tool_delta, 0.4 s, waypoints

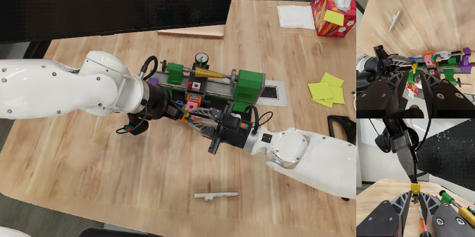R 36 591 318, -91 9 41, 38 -21 90, 16. L 3 549 319, 55 80 25, -72 31 62, 24. Camera 802, 0 88 47, 100 0 0

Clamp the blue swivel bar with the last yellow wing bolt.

R500500500500500500484 L501500519500500500499
